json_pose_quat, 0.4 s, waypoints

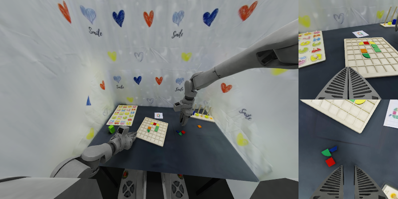R 367 -245 41, -1 -1 -100, 99 14 -1, 30. L 275 132 26, 74 -34 -58, -42 -91 -1, 0. Base. Camera -116 25 582, 84 1 -54, 0 -100 0
{"right": {"position": [0.367, -0.245, 0.041], "rotation": [0.000, 0.654, 0.756, -0.008], "gripper": 0.030}, "left": {"position": [0.275, 0.132, 0.026], "rotation": [0.097, 0.866, -0.195, 0.449], "gripper": 0.000}, "base": [0.000, 0.000, 0.000]}

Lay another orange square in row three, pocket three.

{"right": {"position": [0.365, -0.375, 0.041], "rotation": [0.005, 0.662, 0.749, -0.005], "gripper": 0.031}, "left": {"rotation": [0.096, 0.866, -0.196, 0.450]}}
